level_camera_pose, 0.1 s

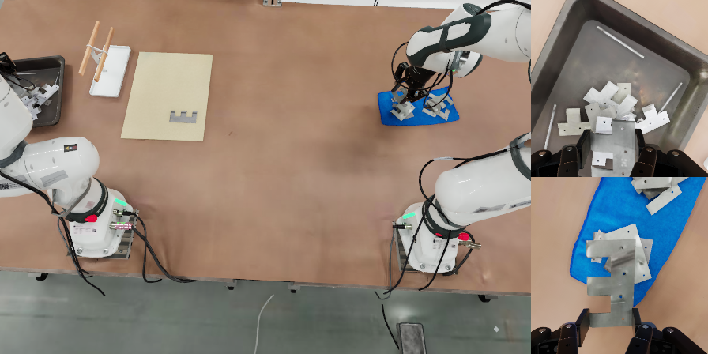R 486 955 697, -16 99 -2, 43 6 -90, 51. L -878 956 740, 8 99 13, 80 -14 58, 52. Camera 1067, 2 93 37, 100 -2 0
R622739424484599498543506410051 L281739435508599513580486558052

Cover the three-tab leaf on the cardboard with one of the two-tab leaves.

R617735425476597500538509408032 L291734434507599515588487545032
